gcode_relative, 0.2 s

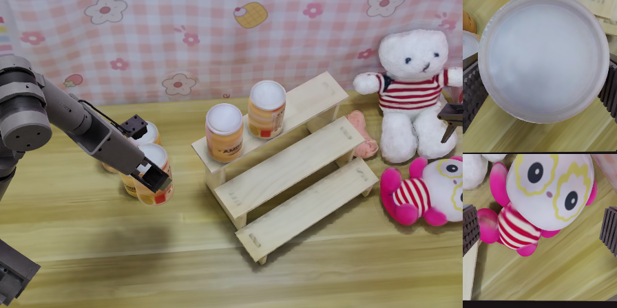R 446 -410 173, -2 0 -100, -69 -72 2, 81. L 416 141 223, 13 -32 -94, -73 -67 12, 63. Camera 21 30 957, 49 -3 -87, -5 -100 0

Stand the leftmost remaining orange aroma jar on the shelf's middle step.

T2 G91 G1 X-7.0 Y-30.9 Z0.4 A1.3 B1.9 C4.6 S52.4
